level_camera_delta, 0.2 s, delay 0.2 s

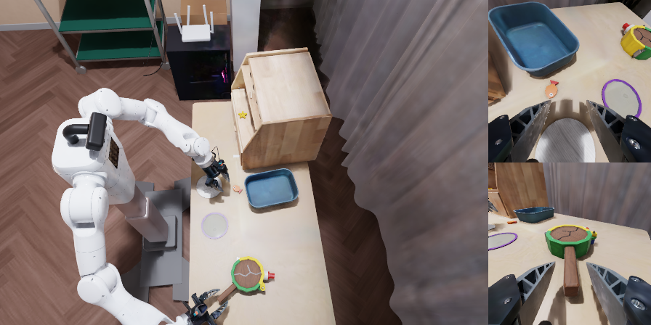R -82 1378 97, 71 38 60, 65 0 -76, 51. L -83 1347 579, 45 82 -35, -41 -15 -90, 57. Camera 1431, 1 89 46, 100 -1 0

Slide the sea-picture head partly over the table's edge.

R500502500500500500499 L481527502528504517499
